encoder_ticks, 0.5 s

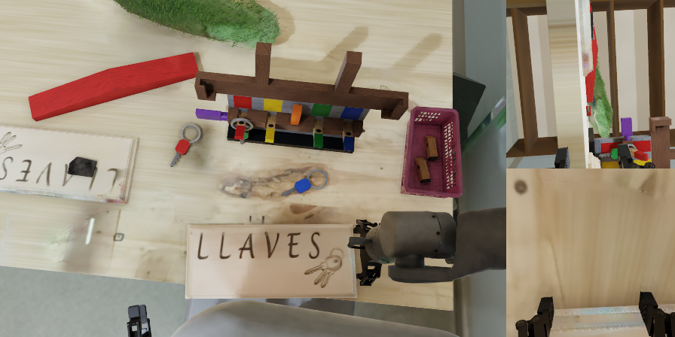R joints 88 36 -128 -121 -127 -53 -11, 239 -120 14, 0 5 -100, -99 -17 0, 72. L joints 62 3 16 -80 -117 -19 -80, 74 245 8, 94 35 0, 0 1 100, 41. Camera 130 53 841, 27 5 -96, 17 -99 0
3044,2458,595,671,605,1445,1928,72,2754,2081,2228,1134,721,1828,1142,41

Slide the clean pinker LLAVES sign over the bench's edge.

3002,2344,653,703,742,1396,2035,72,2754,2081,2228,1134,721,1828,1142,41
